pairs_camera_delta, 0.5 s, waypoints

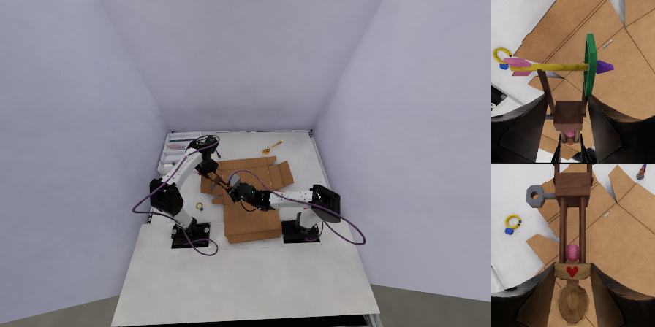R -82 149 873, -73 -24 64, 60 -67 43, 40. L -201 58 897, -20 39 90, 61 -67 42, 48. Camera 957, 1 -54 -84

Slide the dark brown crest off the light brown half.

R: position x=+0 y=+4 z=-1 rotation rx=-0.1 ry=+0.3 rz=+0.1 grip=-40 | L: position x=-10 y=-2 z=+1 rotation rx=+0.1 ry=-0.6 rz=+0.3 grip=-42
